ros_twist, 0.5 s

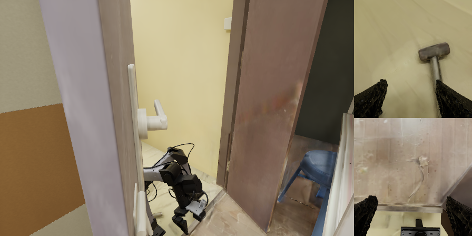R 268 -156 424, 46 1 -89, 1 -100 0, 94. L -224 -193 182, -20 -58 -79, -76 60 -25, 68. Camera 581 -607 1107, -63 70 -34, 74 67 0

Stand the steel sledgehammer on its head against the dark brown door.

right_twist: {linear: {x: 0.000, y: 0.000, z: 0.000}, angular: {x: 0.00, y: 0.00, z: 0.00}}
right_gripper: {position: 0.094}
left_twist: {linear: {x: -0.040, y: 0.001, z: -0.168}, angular: {x: 0.22, y: 0.24, z: 0.22}}
left_gripper: {position: 0.068}
